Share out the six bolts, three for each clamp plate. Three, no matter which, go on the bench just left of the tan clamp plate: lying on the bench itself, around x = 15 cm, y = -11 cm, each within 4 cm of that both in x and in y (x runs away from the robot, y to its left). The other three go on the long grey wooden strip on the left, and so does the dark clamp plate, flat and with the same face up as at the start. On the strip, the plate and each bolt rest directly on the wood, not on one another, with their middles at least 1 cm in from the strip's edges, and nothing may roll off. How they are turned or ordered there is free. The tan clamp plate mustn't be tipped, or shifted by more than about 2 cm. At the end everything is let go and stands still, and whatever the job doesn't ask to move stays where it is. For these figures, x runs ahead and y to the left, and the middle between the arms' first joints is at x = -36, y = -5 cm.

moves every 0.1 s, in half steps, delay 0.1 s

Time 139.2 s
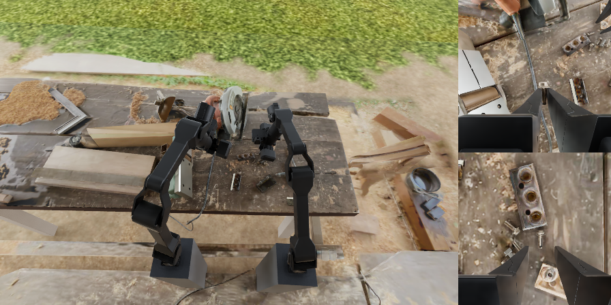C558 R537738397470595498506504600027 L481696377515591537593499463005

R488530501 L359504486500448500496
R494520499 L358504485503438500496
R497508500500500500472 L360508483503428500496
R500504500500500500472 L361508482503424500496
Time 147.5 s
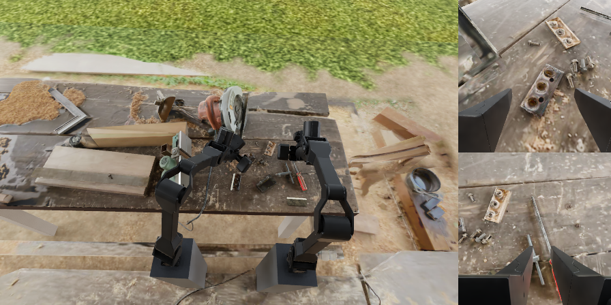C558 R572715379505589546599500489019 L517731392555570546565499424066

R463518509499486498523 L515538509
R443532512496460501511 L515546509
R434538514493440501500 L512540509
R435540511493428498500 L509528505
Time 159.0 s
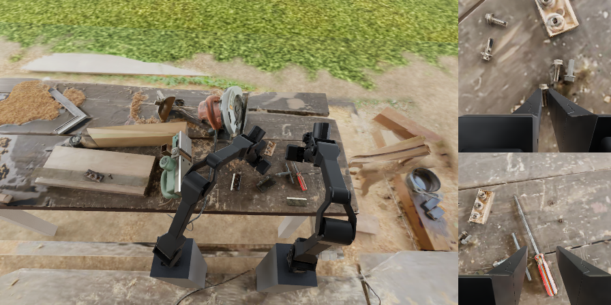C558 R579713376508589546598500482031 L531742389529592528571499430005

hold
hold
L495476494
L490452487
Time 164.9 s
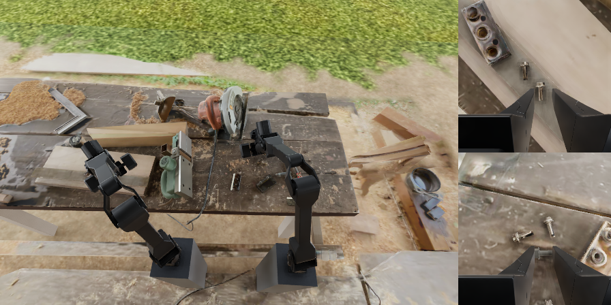C558 R534742404489587548598500521015 L384725362474592531576499565019

R504478489500500500515 L574380513504508502512
R507456477 L596400516505516503512
R541432452 L622434519505528503505
R576418438 L633452520505532503500
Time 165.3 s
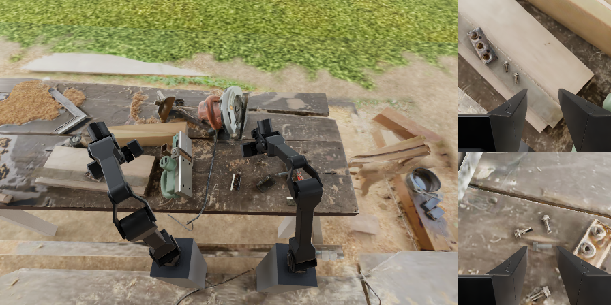C558 R536736401490587548598500521030 L399703365475590535581499559031

R602428429497510500500 L641474521502538503500
R612438432497520500500 L643482522501540502500
R622450432497540500500 L644488521500550500500
R626456434497554500500 L646490520499558498500
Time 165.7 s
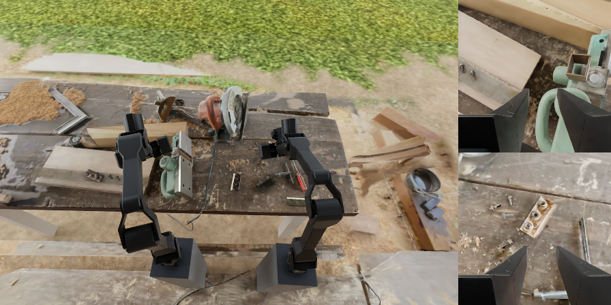C558 R556721389494587548599500511030 L428697370485589543594500534030

R618464440496550501500 L644494521498566501500
R607468446496540501500 L647498522498570501500
R574478462497520500500 L646506520497570500500
R547488476498508501500 L646510520497570500500
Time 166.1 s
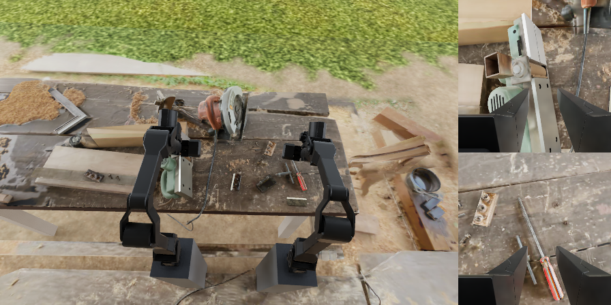C558 R579714377509588546598500480030 L457696374505590544599500489030

R518494491 L647518522497564500500
R505498496 L644524524498558501500
L641536524498544501500
L638544523497534502500
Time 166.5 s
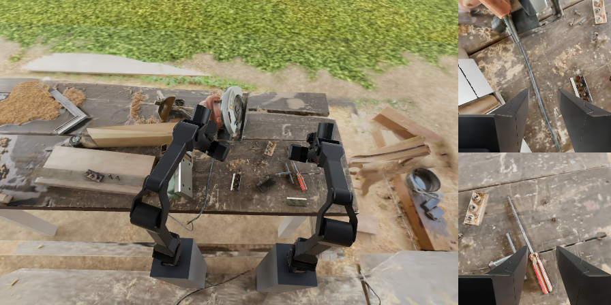C558 R583712375509589545598501479030 L487700378523590536586499449030

L632556526497524502500
L628562526498520501500
L621574527498514501500
L618582527498514501500
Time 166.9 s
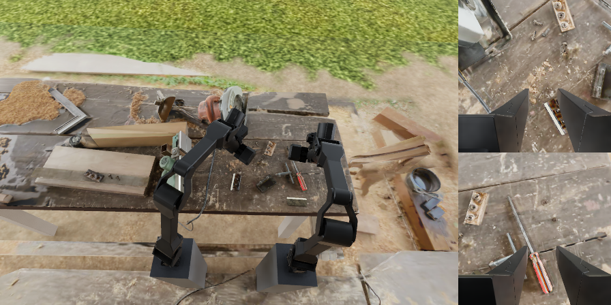C558 R582712375509589545598501479030 L513712383528591530575499434030

L602582526498510501500
L590580523500506500500
L562556517
L539536510
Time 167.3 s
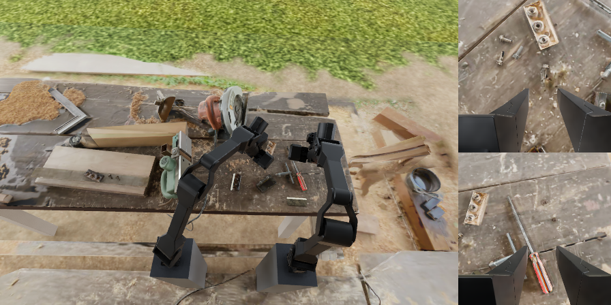C558 R583712375509589545598501479030 L532728387529592528571499429030

L517516505
L505506503
hold
hold
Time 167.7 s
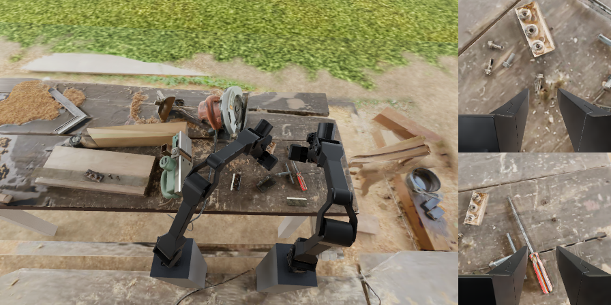C558 R583712375509589546598501479030 L536731388529591528571499429030

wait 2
L504520505
L509540511
L510548513
L509546511
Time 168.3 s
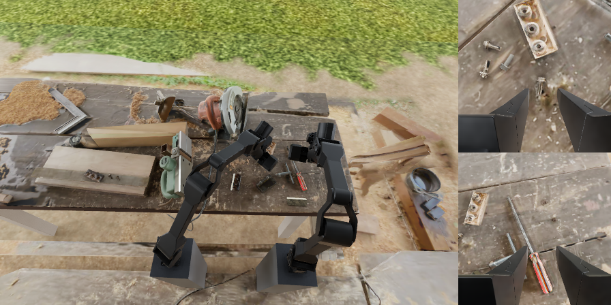C558 R583712375509589546598501479030 L537736389529591528571499429030

L506532508
L504520505
L501508502498500501471
L500502500498500501471
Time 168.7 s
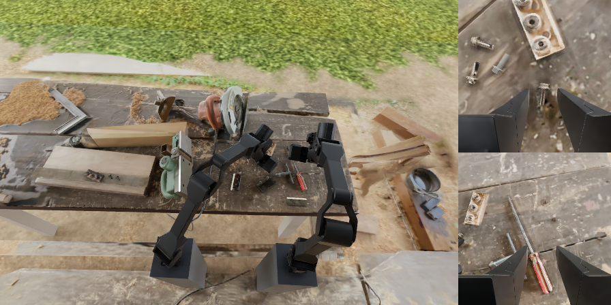C558 R583712375509589545598501479030 L538742391529592528571499430023

L501500502500500500485
L500500500
hold
hold
